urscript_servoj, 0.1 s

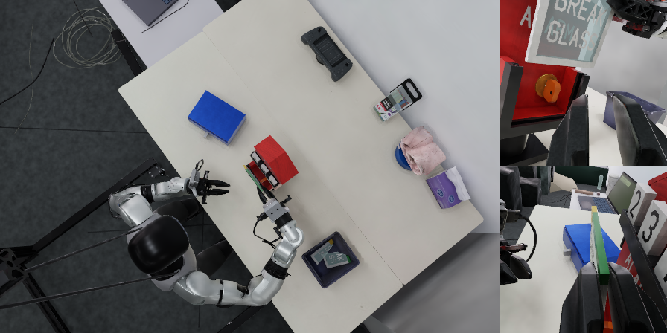R joints -71 -55 38 17 59 11 65, 327 -23 261, 3 98 -17, 99 -1 13, 5. L joints 8 27 -18 -28 -39 -11 -20, 245 50 169, 71 -63 30, -70 -65 29, 15. Camera 229 -99 1504, 9 12 -99, 80 -60 0
servoj([-1.2422, -0.9537, 0.6676, 0.2886, 1.0294, 0.2002, 1.1431]) # right
rq_move(240) # right
servoj([0.1477, 0.4773, -0.3162, -0.4895, -0.6833, -0.2003, -0.3428]) # left
rq_move(210) # left

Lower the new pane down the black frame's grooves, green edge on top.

servoj([-1.2474, -0.9551, 0.6624, 0.2921, 1.0293, 0.2022, 1.1342]) # right
rq_move(255) # right
servoj([0.1615, 0.4819, -0.3328, -0.6232, -0.4783, -0.1004, -0.1386]) # left
